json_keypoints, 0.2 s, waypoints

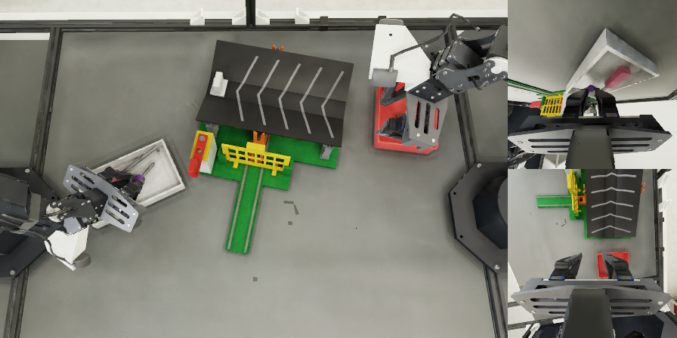R 127 -207 184, 7 33 -94, 98 -21 0, 49. L 67 220 33, 48 -35 -81, 57 82 -1, 15. Camera -146 -1 780, 30 0 -95, -1 -100 0
{"right": {"points": [117.6, -246.9, 296.9, 92.8, -199.6, 184.1, 160.3, -214.1, 184.3]}, "left": {"points": [10.2, 261.1, 129.6, 77.2, 233.9, 32.4, 57.4, 205.5, 32.9]}}

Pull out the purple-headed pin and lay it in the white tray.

{"right": {"points": [117.8, -247.0, 296.9, 92.3, -199.5, 184.1, 161.1, -214.3, 184.3]}, "left": {"points": [11.5, 261.7, 121.5, 75.0, 229.5, 24.3, 63.6, 213.1, 24.3]}}
